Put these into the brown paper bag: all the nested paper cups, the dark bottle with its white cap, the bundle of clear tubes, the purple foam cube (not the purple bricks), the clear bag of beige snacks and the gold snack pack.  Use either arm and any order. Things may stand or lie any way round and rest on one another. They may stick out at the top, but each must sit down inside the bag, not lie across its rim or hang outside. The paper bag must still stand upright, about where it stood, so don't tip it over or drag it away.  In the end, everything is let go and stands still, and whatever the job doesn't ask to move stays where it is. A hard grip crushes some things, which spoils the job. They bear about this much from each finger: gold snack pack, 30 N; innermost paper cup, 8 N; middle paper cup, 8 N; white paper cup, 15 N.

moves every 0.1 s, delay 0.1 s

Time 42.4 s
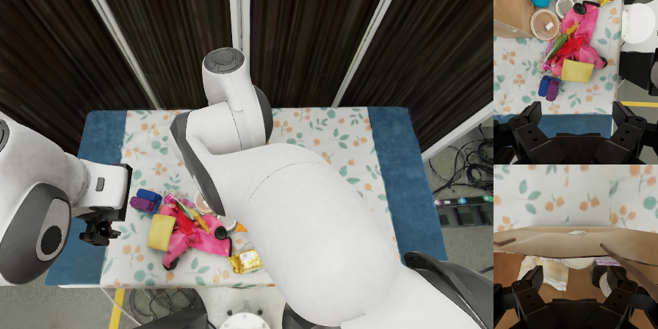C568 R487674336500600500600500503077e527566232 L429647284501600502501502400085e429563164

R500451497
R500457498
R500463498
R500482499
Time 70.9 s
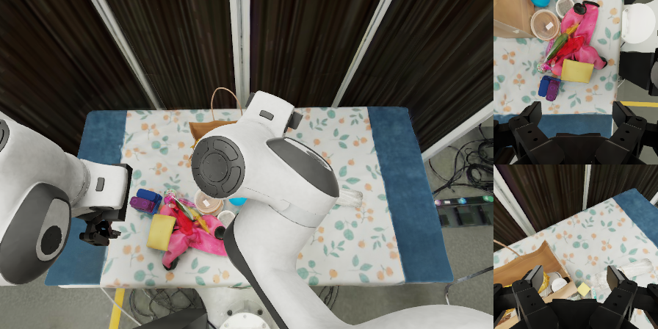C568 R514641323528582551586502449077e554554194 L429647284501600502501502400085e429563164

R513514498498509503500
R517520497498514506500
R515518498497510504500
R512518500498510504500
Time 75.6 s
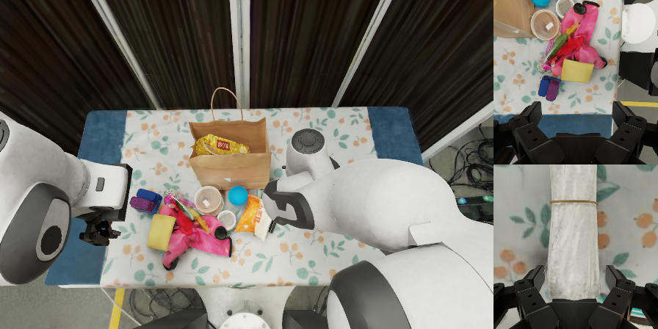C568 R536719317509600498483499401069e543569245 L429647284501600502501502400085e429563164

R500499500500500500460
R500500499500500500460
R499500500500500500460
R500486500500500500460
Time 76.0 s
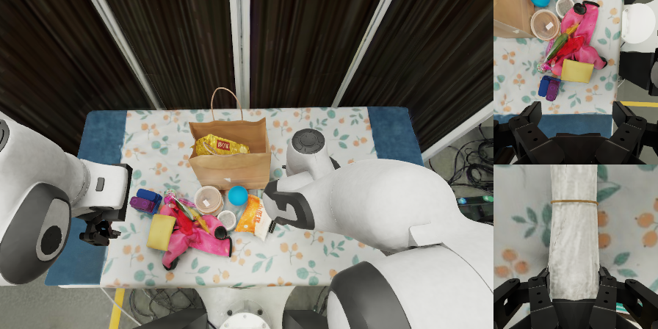C568 R536718317509600498483500401045e543568244 L429647284501600502501502400085e429563164

R500471500500500500460
R499451499499498507460
R498444498499497514490
R499442499499496519490
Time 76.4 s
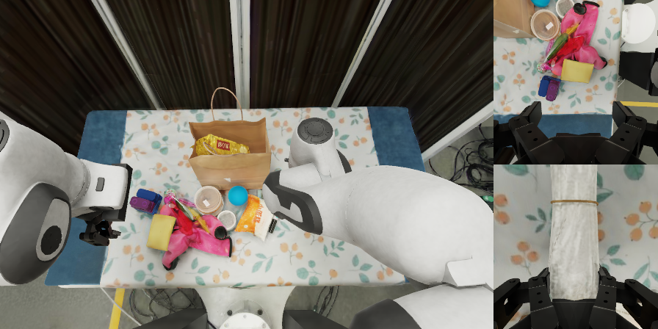C568 R535704318503600499485499401044e546563235 L429647284501600502501502400085e429563164

R499444499498495519490
R494444499498495520490
R494443501499495520490
R496443502499496519490
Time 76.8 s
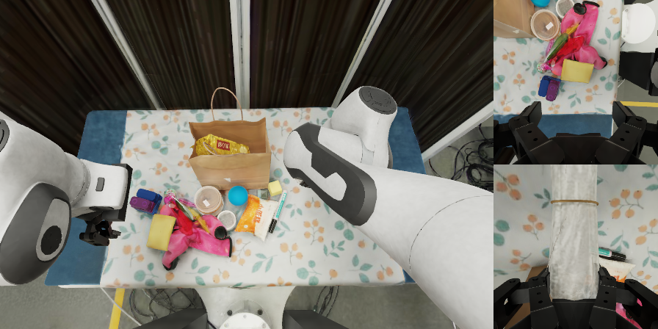C568 R534680318475597496492494400044e552557220 L429647284501600502501502400085e429563164

R495443502498496519490
R492444504499495519490
R491444505499495519490
R490444505499495519490
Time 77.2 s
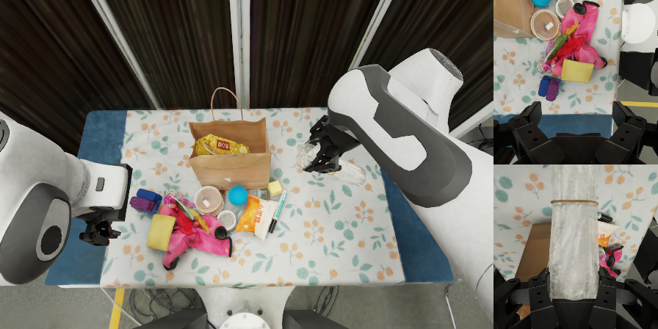C568 R531656319450586492501491400044e555556214 L429647284501600502501502400085e429563164

R489443506499495519490
R487445508499496519490
R485447509498496519490
R481448511498495519490
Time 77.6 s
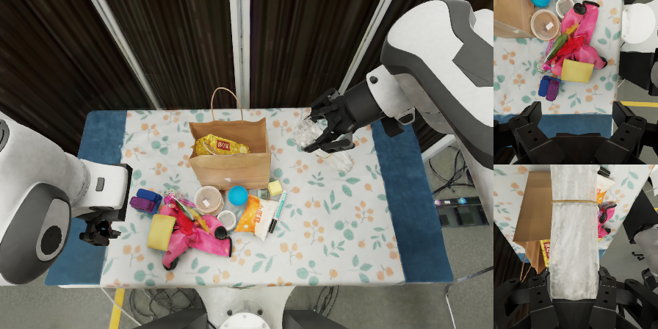C568 R525632321428568487509491401044e556556215 L429647284501600502501502400085e429563164

R480448513499495519490
R480456513499496516490
R482464512499497514490
R490482507499498507490
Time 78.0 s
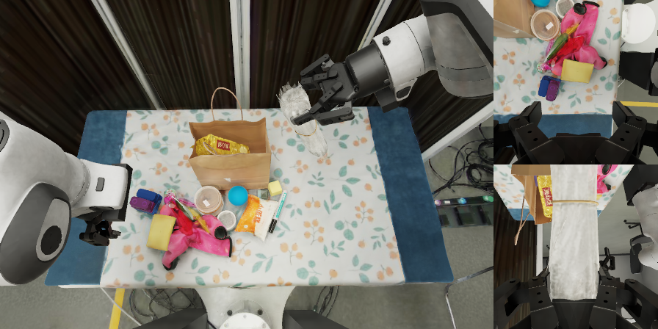C568 R516612326414548481518493402044e557557222 L429647284501600502501502400085e429563164

R498495503
R502501499
hold
hold
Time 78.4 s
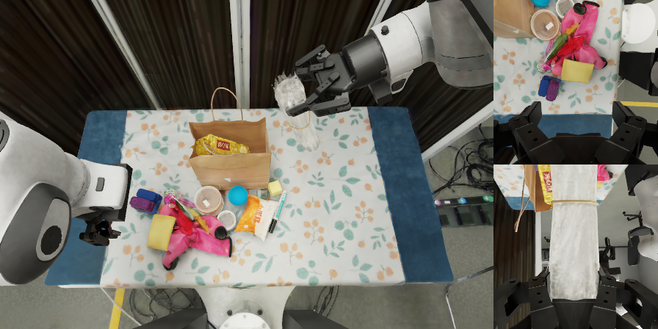C568 R515609327413544480519493402044e556558225 L429647284501600502501502400085e429563164

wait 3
R492488505500499505490
R482476510500498511490
R470471519499496515490
R463474523499496516490
R464488522499497515490
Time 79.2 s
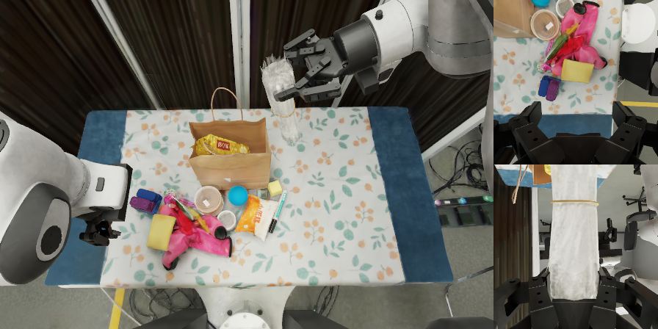C568 R506600331408530476524496403044e555560230 L429647284501600502501502400085e429563164

R471500518499498512490
R484517511500498508490
R490527509500499505490
R497533505
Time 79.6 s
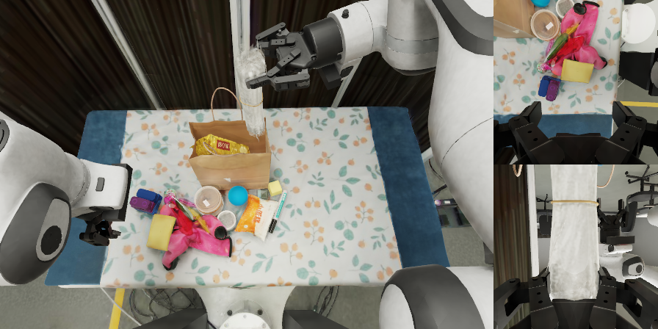C568 R495603337405515473528498404044e553565240 L429647284501600502501502400085e429563164

R500534503
R502528502
R502529502
R502532502
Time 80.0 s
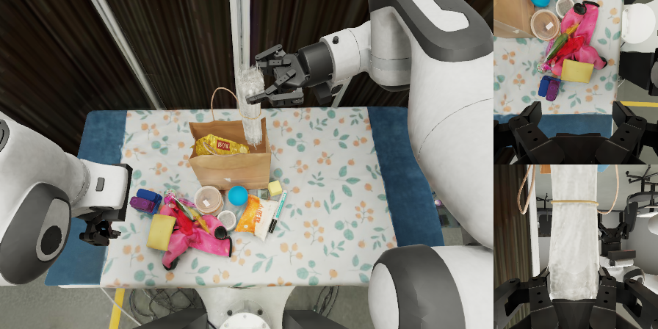C568 R496616338405514473527498404044e553568244 L429647284501600502501502400085e429563164

R502538502
R502537502
R502535503
R502534503
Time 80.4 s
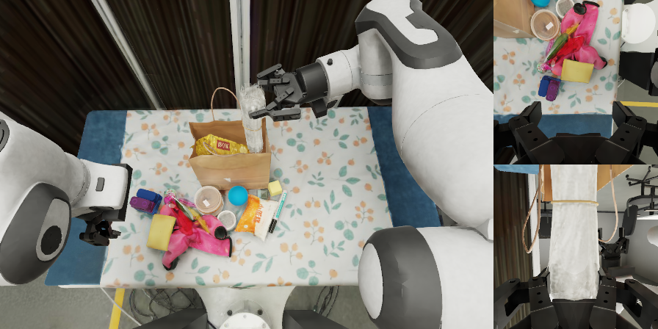C568 R497631339405514473527498404044e552571249 L429647284501600502501502400085e429563164

R502536502
R502537502
R502530502e505511513
R502523502e506510510
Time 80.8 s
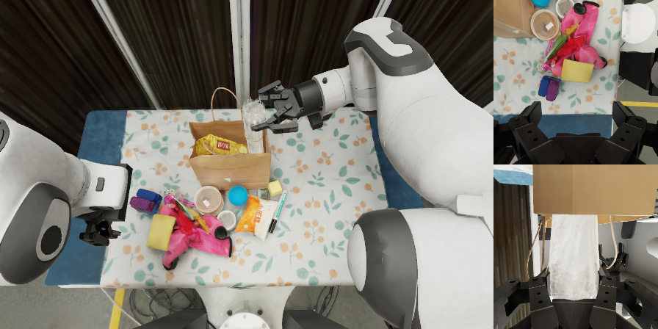C568 R497645339405514473527498404044e552576255 L429647284501600502501502400085e429563164

R502518502
R501516502
R500516502
R500509502501500500516
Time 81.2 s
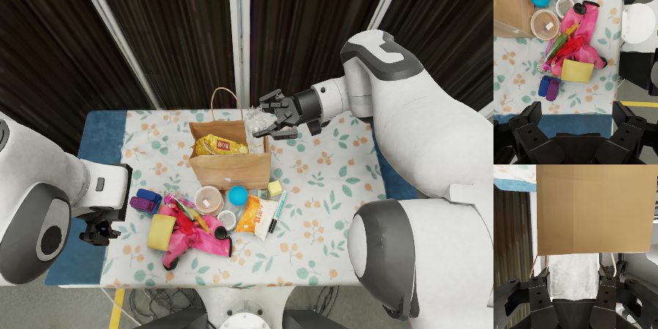C568 R498653339405514473527498404044e553579258 L429647284501600502501502400085e429563164

R500504502501500500516
R500501501500500500516
R500501501500500500511
R514497505
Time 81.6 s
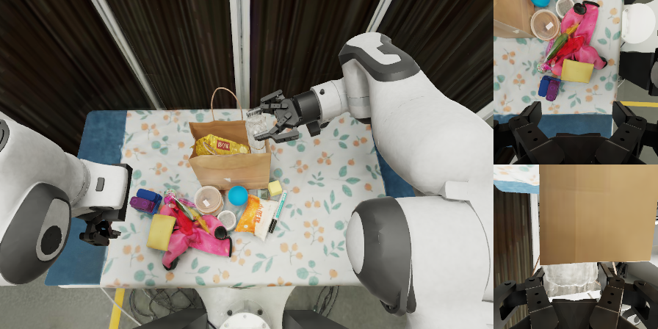C568 R498654340405514473527499404059e553580259 L429647284501600502501502400085e429563164

R527492508
R529491508
R530482508
R531472510
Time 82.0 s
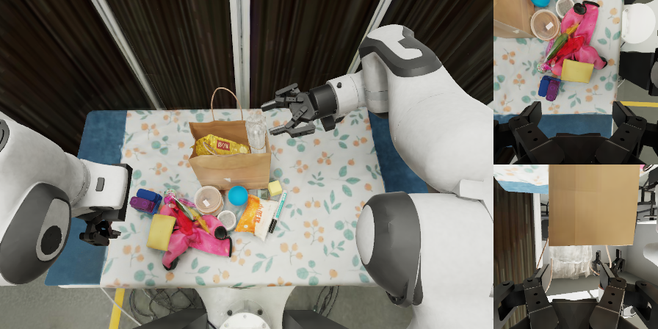C568 R508651342405514473527499404060e557580259 L429647284501600502501502400085e429563164

R533462511500499500525
R529462508500499500525
R509482503500499500522
R499497501500500499514
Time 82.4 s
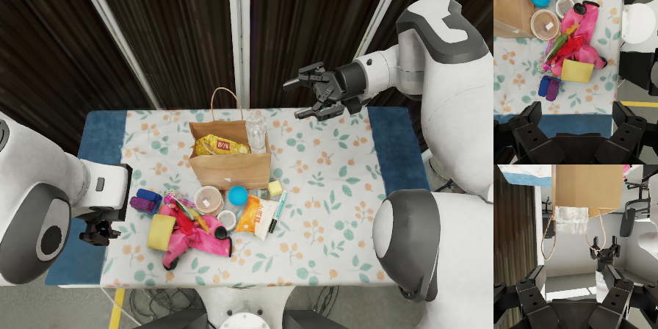C568 R520636346405514473527499404075e561580259 L429647284501600502501502400085e429563164

R497505499499500500506
R499503500
hold
hold
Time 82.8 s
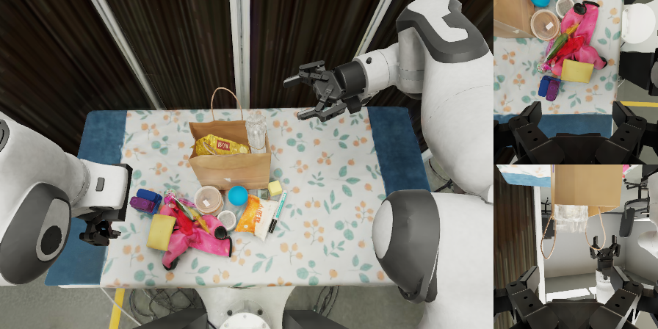C568 R520637346405514472528498404085e561580258 L429647284501600502501502400085e429563164

hold
hold
hold
hold
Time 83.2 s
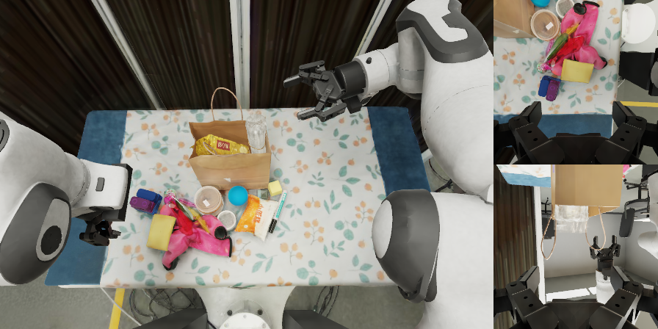C568 R520637346405514472528498404085e561580259 L429647284501600502501502400085e429563164

hold
hold
hold
hold
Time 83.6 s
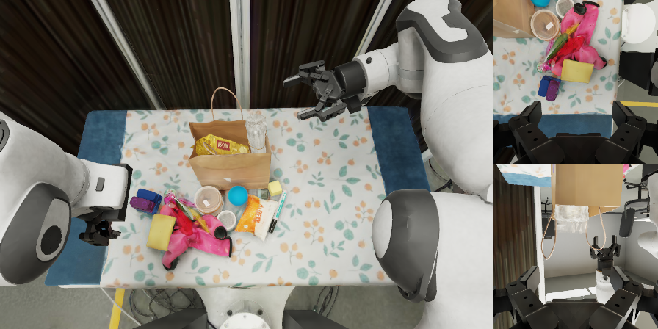C568 R520637346405514472528498404085e561580259 L429647284501600502501502400085e429563164

hold
hold
hold
hold
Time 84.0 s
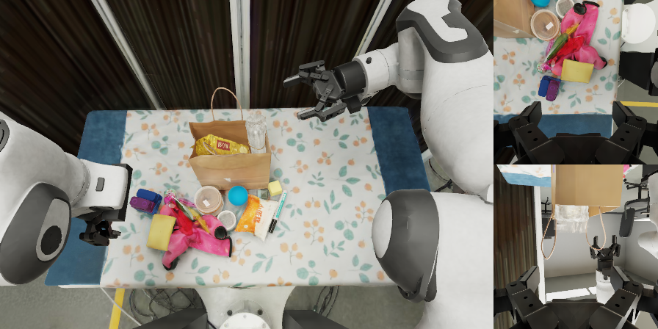C568 R520637346405514472528498404085e561580259 L429647284501600502501502400085e429563164

done
